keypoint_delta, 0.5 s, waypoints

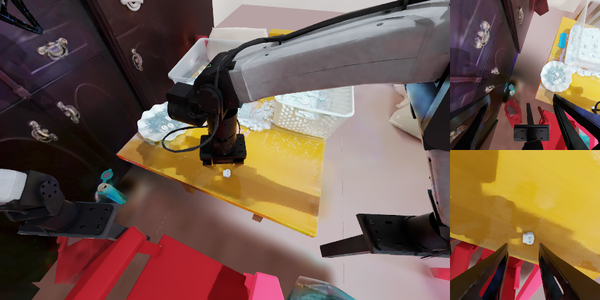R -17 382 227, -3 100 -1, 100 3 4, 47. L -425 106 385, 1 87 50, 100 2 -5, 98. Camera 424, -3 81 59, 100 3 0

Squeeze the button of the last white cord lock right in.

R506493494502502500511498500 L500500500
